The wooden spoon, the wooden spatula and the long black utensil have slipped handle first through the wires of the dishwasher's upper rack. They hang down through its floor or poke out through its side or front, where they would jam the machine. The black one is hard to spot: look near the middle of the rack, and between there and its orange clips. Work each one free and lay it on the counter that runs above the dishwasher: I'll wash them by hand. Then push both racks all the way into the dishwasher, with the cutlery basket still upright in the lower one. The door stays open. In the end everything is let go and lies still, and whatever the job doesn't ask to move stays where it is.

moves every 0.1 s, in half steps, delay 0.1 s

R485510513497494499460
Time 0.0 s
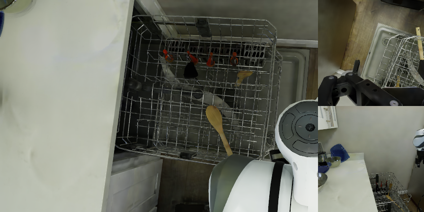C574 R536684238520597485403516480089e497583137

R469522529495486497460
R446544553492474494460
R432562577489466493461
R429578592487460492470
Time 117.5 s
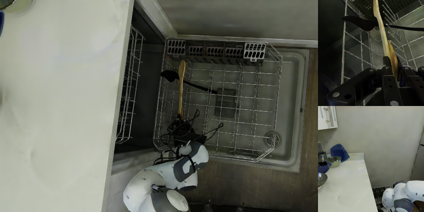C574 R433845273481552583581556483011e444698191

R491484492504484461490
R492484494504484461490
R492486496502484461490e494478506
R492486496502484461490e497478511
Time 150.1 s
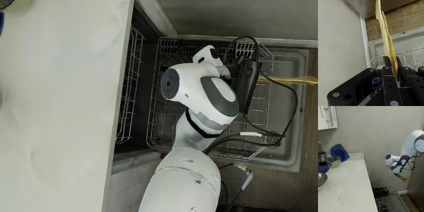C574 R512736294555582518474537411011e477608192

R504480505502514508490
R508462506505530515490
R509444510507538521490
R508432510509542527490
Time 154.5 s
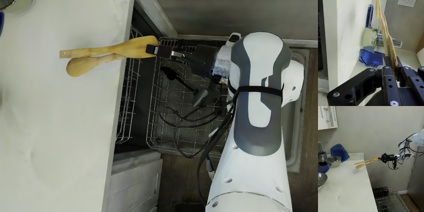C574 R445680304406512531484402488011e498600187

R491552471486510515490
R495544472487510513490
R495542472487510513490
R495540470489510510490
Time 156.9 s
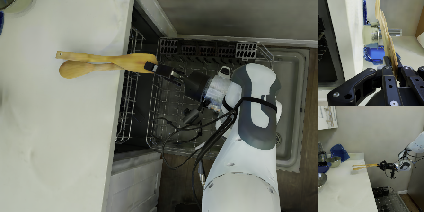C574 R440695297409500542500400500011e498604191

hold
hold
hold
hold
hold
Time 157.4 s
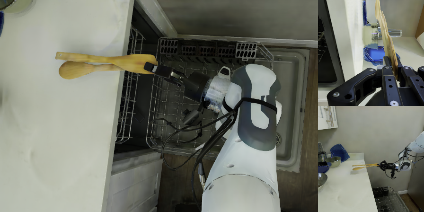C574 R439694297409500541500400500011e498604191

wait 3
R479514507501502502490
R457528510
R433544513501502504490
R418558520502502506490
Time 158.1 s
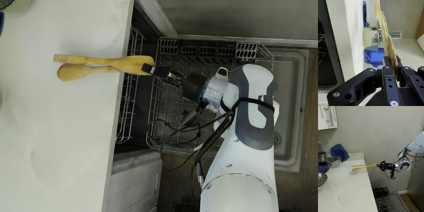C574 R438695296408500540500400500011e497604191

R416564527504504505490
R424562533506504504490
R442552536506506504490
R457548535505506503490
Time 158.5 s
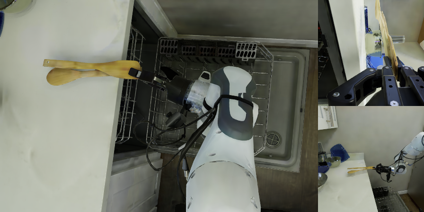C574 R425702295408498539503400501011e494608196

R469544533506506500490
R478538530506506500490
R482536529506506500490
R484534528504506501490
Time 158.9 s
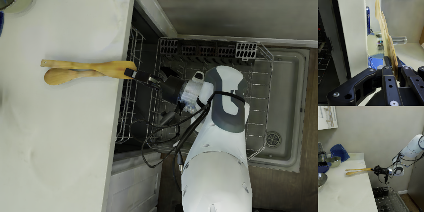C574 R421706296408497539504400500011e493612200

R487528525504506501490
R487528525504506501490
R487530523504506501490
R487532523504506499490
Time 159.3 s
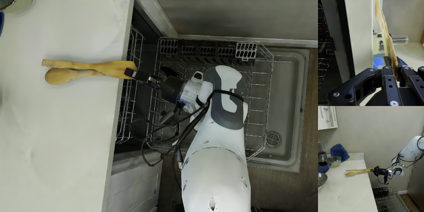C574 R420708297408496539504400500011e493614201

R486534521504506499490
R488528523504506499490
R490524522504506499490
R492518521504506501490
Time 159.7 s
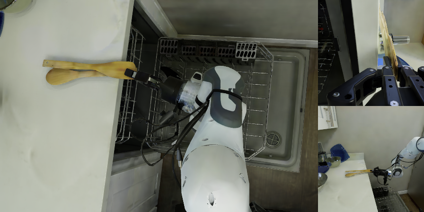C574 R419711297408496539504400501011e492616202

R492516521504506501490
R492516521504506501490
R493516517
R495512510
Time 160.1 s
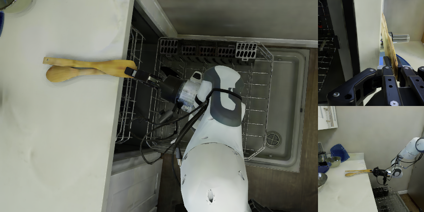C574 R419712299409496541505400499011e492617203

R498506507
hold
hold
R502496499
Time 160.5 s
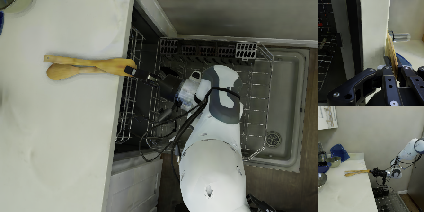C574 R418713300409495542505400498011e491619204

R501498497
R501498496
R501498496
R501498496
R501498496
R501498496
R501498496
R501498496499500498527
R501498496499500498527
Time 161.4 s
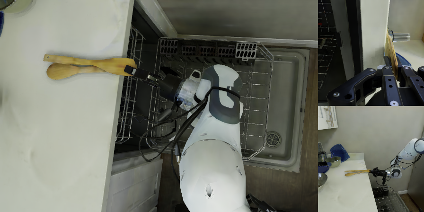C574 R418713300409495542505400498011e491619204

R501498496499500498526
R501498496499500498517
R501500496499500498508
hold
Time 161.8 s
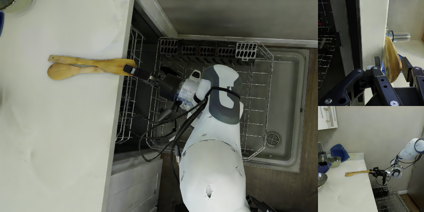C574 R418713300409495542504400498037e491618204

hold
hold
hold
hold
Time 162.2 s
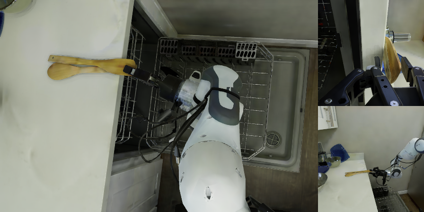C574 R418713300409496542504400499037e491618204

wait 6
R501500504500492500500
R500500506500484500500
R499498511500472500500
R497496518499464503500
R495500523497460505500
R495508525497458505500
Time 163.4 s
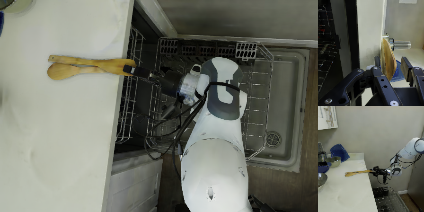C574 R419711300405498532502400498037e492619205

R493514525497458503500
R492516526497458503500
R491516524495458504500
R489516525495460504500
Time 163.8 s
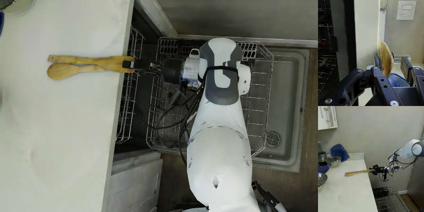C574 R418710302401498515502400498037e492626209

R492518520495468504500
R494520519497468503500
R493518517496468501500
R496518514496470501500
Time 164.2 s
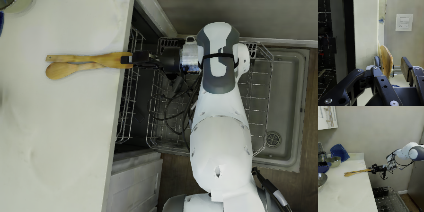C574 R416710305400497501503400499037e493635213

R499518509496478501500
R503518503496484501500
R504518499496488501500
R508516498496490501500
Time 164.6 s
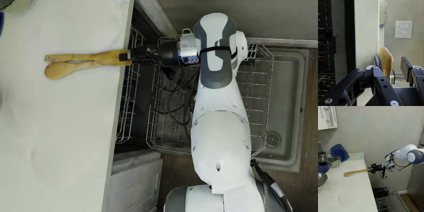C574 R415710307400497494503400499037e492641215

R507514496496492499500
R508512498496494501500
R504506501
R503500503
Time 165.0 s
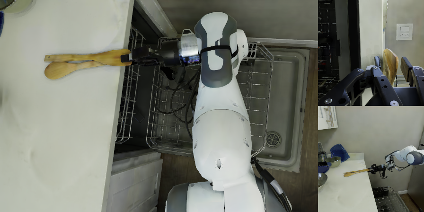C574 R416712306400497491503400501037e492644216

R503496503
R503494501
R503494501
R502496499
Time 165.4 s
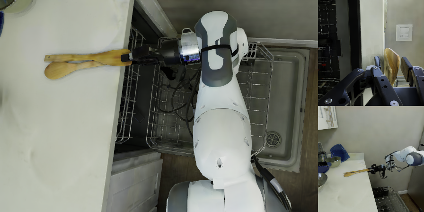C574 R416713307401497490503400501037e492646216

R502498499
R501498497
hold
R499498496
R499498496
R506500498500500500512
R513500500500500500512
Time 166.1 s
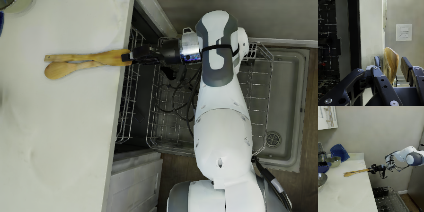C574 R416712307401497490503400501038e493646216

R516500510500498500510
R516500516
R511500526500494500500
R505502530500492500500
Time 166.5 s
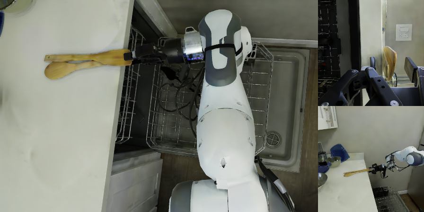C574 R418712307401497490503400501049e494646216

R500504527501492502500
R496506527503494501500
R493508525
R494506521
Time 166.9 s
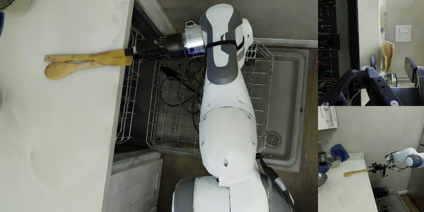C574 R419712310401497487503400501049e494651217

R488504516
R485502511
R486502509
R489504506
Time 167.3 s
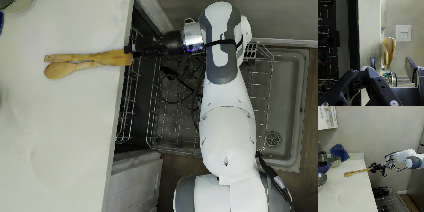C574 R418712312401497487503400501049e494654218

R492506507
R494506506
R494506506
R494506506
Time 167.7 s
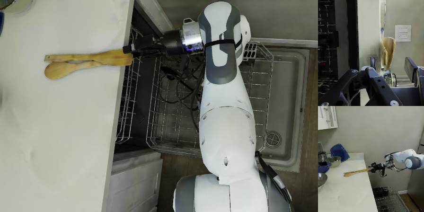C574 R418711312401497486503400501049e494655218

R493506504
R495504504
R494502502
R498500501
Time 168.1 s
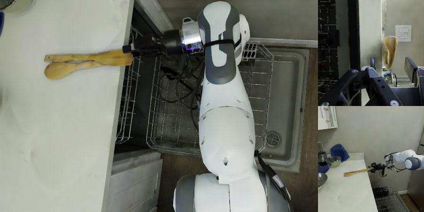C574 R417712312401497486503400500049e494656218

R500500500
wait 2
R508500493
R514500485499504498500
R512500473498508501500
R510500461500510500500
